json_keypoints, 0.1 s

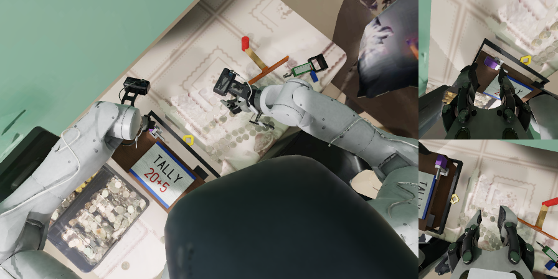R 432 -117 183, 47 51 -72, 70 -71 -4, 36. L 442 150 162, 18 -11 -98, -50 -86 0, 42. Camera 190 20 1054, 15 -5 -99, -32 -95 0
{"right": {"points": [375.5, -177.9, 269.7, 412.1, -97.1, 184.2, 451.5, -136.7, 181.9]}, "left": {"points": [420.6, 162.8, 279.0, 426.4, 123.3, 161.6, 457.7, 177.0, 161.6]}}

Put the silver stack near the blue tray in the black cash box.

{"right": {"points": [379.1, -183.8, 275.7, 419.4, -104.2, 190.6, 459.0, -144.1, 190.6]}, "left": {"points": [432.1, 152.8, 277.7, 437.0, 113.3, 160.3, 469.6, 165.9, 160.3]}}
